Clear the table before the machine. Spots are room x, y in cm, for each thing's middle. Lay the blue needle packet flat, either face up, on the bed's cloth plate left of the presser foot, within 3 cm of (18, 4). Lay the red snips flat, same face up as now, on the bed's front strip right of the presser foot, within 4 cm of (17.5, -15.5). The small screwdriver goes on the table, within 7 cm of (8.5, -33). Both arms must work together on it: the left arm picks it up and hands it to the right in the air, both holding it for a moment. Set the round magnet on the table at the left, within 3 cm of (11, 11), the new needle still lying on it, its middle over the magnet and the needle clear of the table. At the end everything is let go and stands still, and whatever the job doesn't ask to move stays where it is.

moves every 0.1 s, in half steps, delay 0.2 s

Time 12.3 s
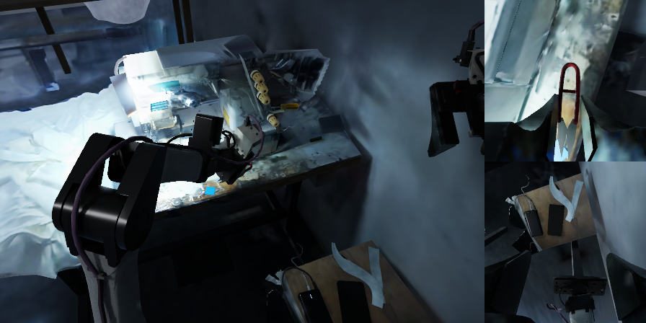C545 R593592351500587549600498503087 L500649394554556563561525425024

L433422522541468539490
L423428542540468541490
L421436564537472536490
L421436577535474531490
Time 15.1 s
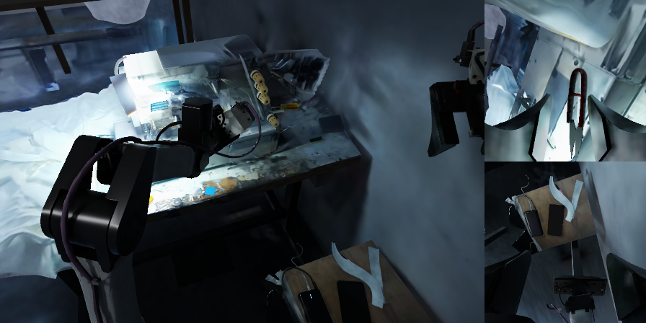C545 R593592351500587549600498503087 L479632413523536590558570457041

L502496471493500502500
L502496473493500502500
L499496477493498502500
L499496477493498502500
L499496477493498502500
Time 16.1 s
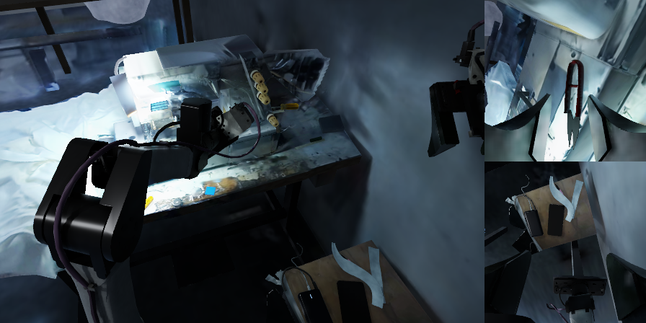C545 R593592351500587549600498503087 L479633410522540589557569455041

L501490504
L500484506507500498500
L502480509507500496500
L502482509507500498500
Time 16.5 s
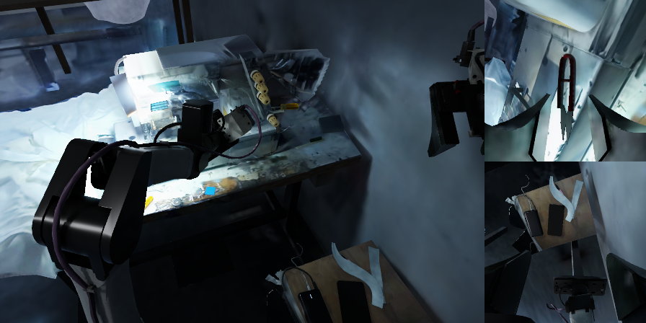C545 R593592351500587549600498503087 L479635408521543588556568453041

L502482509507500498500
L502482509507502498500
L506480479507500496500
L509480448507500496500
L513482422506498495500
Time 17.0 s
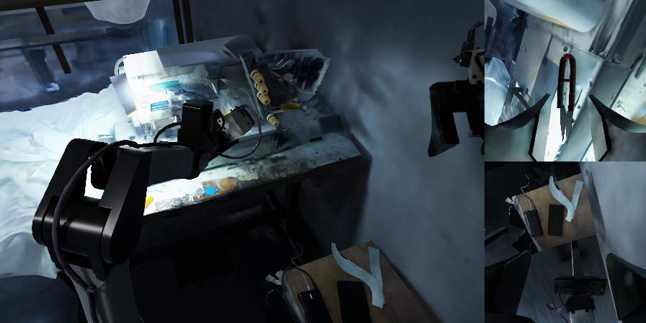C545 R593592351500587549600498503087 L479634408521543588557568453041

L514484439504498495500
L507504450499488483500
L498528451494478471500
L491550453489472461505
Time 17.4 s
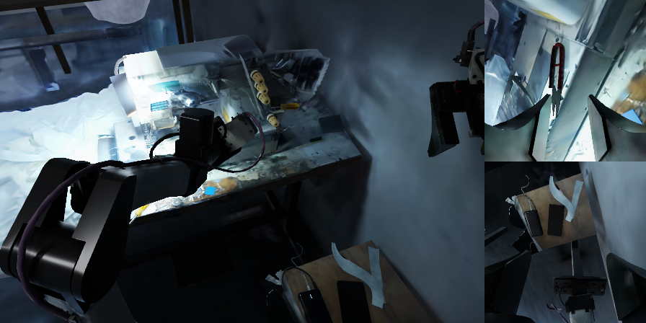C545 R593592351500587549600498503087 L481631398523540589559567455041

L491550466488470455505
L491542481489468451500
L492538485491466452500
L489542486489466451500
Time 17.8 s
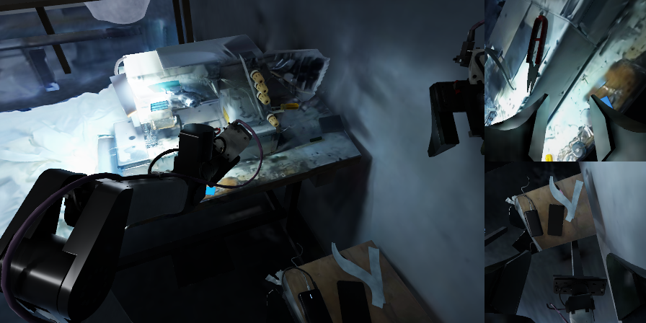C545 R593592351500587549600498503087 L480638390519543588574553459046

L488548486489464451500
L488550486489466453500
L489550486488470457500
L488548490490474464500
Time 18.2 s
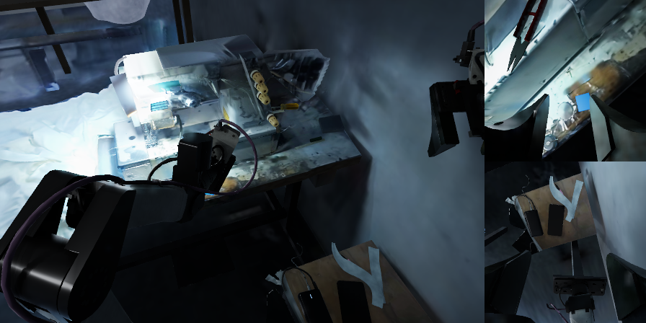C545 R593592351500587549600498503087 L479643387515543589590532469046

L488540497490482476500
L488540497491484481500
L488542497490486485500
L488548492490486485500
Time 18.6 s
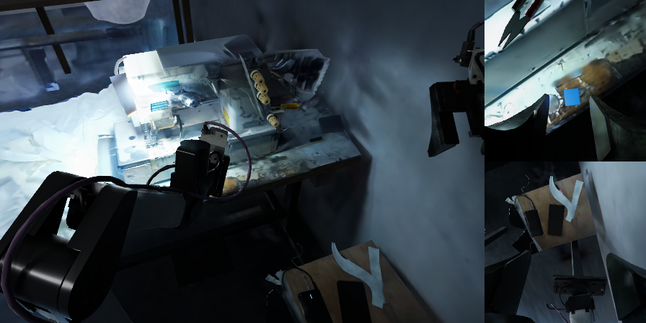C545 R593592351500587549600498503087 L479646385514543589596515478046

L486552492488486484500
L484552491488484484500
L485546494489486486500
L488538497492490493500
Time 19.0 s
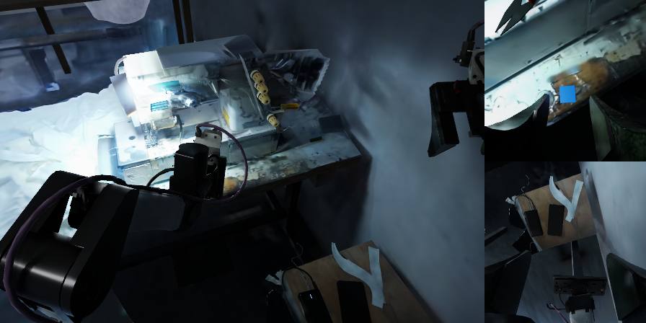C545 R593592351500587549600498503087 L479648384513543589598506483046

L490534499492494498500
L490532499492494500500
L490532499493496502500
L488532499493496502500
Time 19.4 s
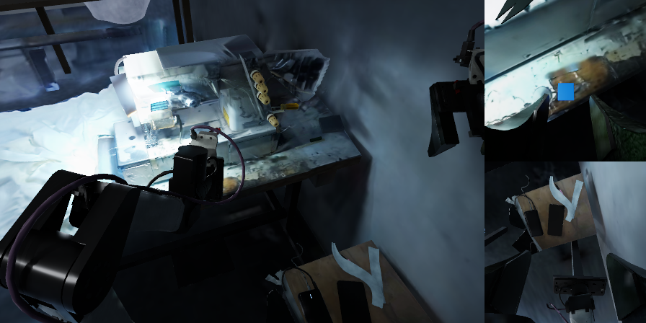C545 R593592351500587549600498503087 L478649384512544589599501487046

L490526499493498502500
L492516498
L496506499
L501504498
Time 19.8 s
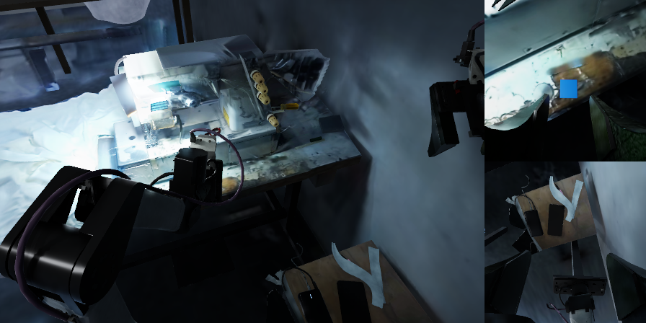C545 R593592351500587549600498503087 L477653384510547588599501488046

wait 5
L502518509
L504532516
L504538520
L506526523
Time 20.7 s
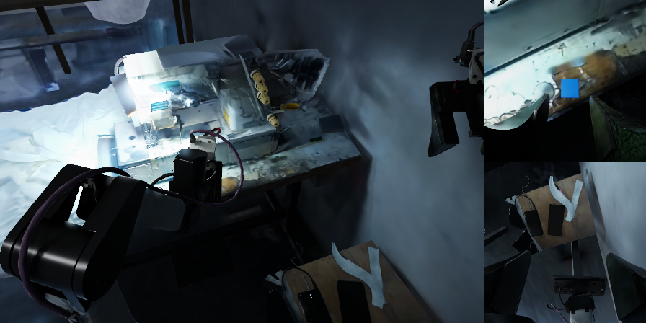C545 R593592351500587549600498503087 L477655384510548587599501488046

L506508523507500498500
L506500521507500498500
L505498518
L504496516
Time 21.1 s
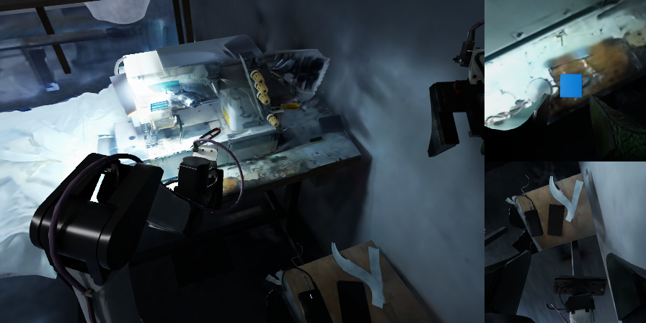C545 R593592351500587549600498503087 L477663385509550586599501489046

L503502511500500500500
L502508509
L502514507
L502516507495500503500
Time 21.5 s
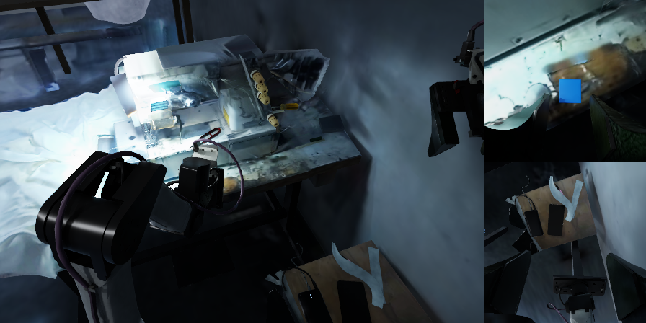C545 R593592351500587549600498503087 L477663386510548587599501489046

L501516502493500502500
L500516500493502504500
L499516498491502503500
L499516498493502504500
